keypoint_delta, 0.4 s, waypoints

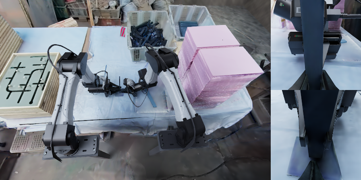R -54 754 428, -89 44 -9, -10 1 100, 0. L -82 716 431, 100 0 4, 4 -4 -100, 17. Camera 768, 3 86 51, 100 -4 0

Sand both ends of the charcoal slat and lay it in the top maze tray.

R505510496507514507508515508 L499500484499521516500519482
